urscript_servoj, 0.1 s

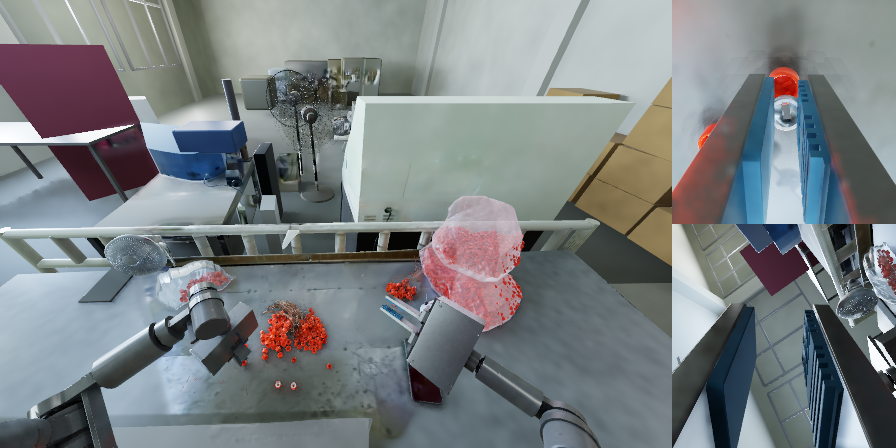R joints 88 -82 62 118 38 -30 -84, 352 -121 276, 69 73 -6, -45 37 -81, 18. L joints -110 -78 142 -103 -24 105 64, 336 267 37, 0 0 -100, -87 50 0, 8. Torso joints 166. Base. Camera 55 -1 727, 80 0 -61, 1 -100 0
servoj([1.5378, -1.4386, 1.0778, 2.0612, 0.6711, -0.5247, -1.4669]) # right
rq_move(193) # right
servoj([-1.9239, -1.3604, 2.4760, -1.8022, -0.4152, 1.8408, 1.1222]) # left
rq_move(226) # left
set_torso([0.166])
set_base([0.000, 0.000, 0.0000])

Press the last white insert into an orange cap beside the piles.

rq_move(191) # right
servoj([-1.9186, -1.3621, 2.4793, -1.7975, -0.4095, 1.8328, 1.1208]) # left
rq_move(243) # left
set_base([0.000, 0.000, -0.0003])
